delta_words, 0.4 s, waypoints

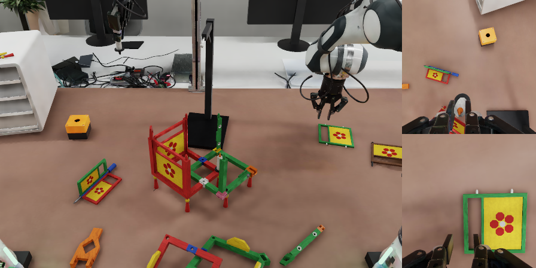R 480 731 1126, -1 100 1, 97 1 -25, 28. L -227 355 956, -25 97 4, 16 0 99, 14. Camera 817, 0 59 81, 100 -1 0

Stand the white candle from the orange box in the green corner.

R tipaway 0 close 1 L right 117 down 73 near 82 cw 3 close 14
